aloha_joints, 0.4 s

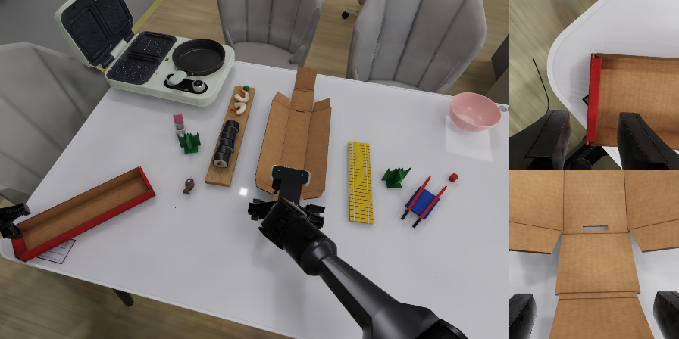R joints 44 123 -94 -36 43 64, 432 5 45, 54 2 -84, 3 -100 0, 83. L joints 51 101 -64 -5 50 7, 223 555 74, 11 11 -99, 72 -70 0, 29. Camera 105 -3 695, 54 12 -83, 22 -97 0
[0.888, 1.763, -1.121, -0.091, 0.880, 0.124, 0.34, 0.762, 2.153, -1.639, -0.622, 0.755, 1.123, 0.99]

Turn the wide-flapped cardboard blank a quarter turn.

[0.888, 1.763, -1.121, -0.091, 0.879, 0.125, 0.36, 0.762, 2.153, -1.639, -0.622, 0.755, 1.123, 0.87]
